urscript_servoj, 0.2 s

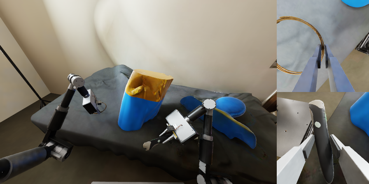R joints 126 -97 -81 -101 51 139 -69, 414 -140 73, -18 66 -73, 96 26 0, 31. L joints -129 -87 114 -105 -33 126 27, 608 288 68, 9 -19 -98, -93 -37 -1, 6. Torso joints 114. Base. Camera 139 1 588, 81 0 -58, 1 -100 1
servoj([2.1914, -1.6872, -1.4155, -1.7677, 0.8821, 2.4237, -1.2049]) # right
rq_move(158) # right
servoj([-2.2469, -1.5161, 1.9860, -1.8261, -0.5734, 2.2048, 0.4648]) # left
rq_move(237) # left
set_torso([0.114])
set_base([0.000, 0.000, 0.0000])

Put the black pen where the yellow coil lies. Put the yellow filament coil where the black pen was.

servoj([2.1852, -1.7050, -1.4143, -1.8699, 0.9393, 2.4932, -1.1038]) # right
rq_move(255) # right
servoj([-2.2922, -1.4776, 1.9345, -1.8061, -0.6150, 2.2337, 0.5025]) # left
rq_move(255) # left
set_base([0.000, 0.000, -0.0001])
